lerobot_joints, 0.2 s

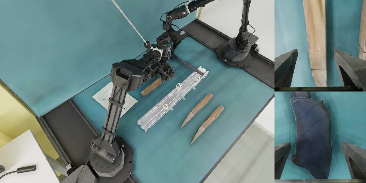R joints -51 22 12 12 64 -131, 277 -193 31, -22 4 -97, 27 96 -2, 65. L joints 19 32 -8 0 68 -160, 155 17 41, -1 4 -100, 100 -1 -1, 46. Camera -211 496 792, 42 -37 -83, -66 -75 0
{"right_j1.pos": -50.5, "right_j2.pos": 22.2, "right_j3.pos": 11.9, "right_j4.pos": 11.5, "right_j5.pos": 64.2, "right_j6.pos": -130.6, "right_grip.pos": 99, "left_j1.pos": 19.4, "left_j2.pos": 32.2, "left_j3.pos": -8.2, "left_j4.pos": 0.1, "left_j5.pos": 68.4, "left_j6.pos": -160.4, "left_grip.pos": 70}

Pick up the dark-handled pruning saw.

{"right_j1.pos": -50.4, "right_j2.pos": 23.5, "right_j3.pos": 13.4, "right_j4.pos": 11.7, "right_j5.pos": 62.2, "right_j6.pos": -130.9, "right_grip.pos": 100, "left_j1.pos": 20.1, "left_j2.pos": 30.7, "left_j3.pos": -9.9, "left_j4.pos": 0.0, "left_j5.pos": 70.2, "left_j6.pos": -152.8, "left_grip.pos": 71}
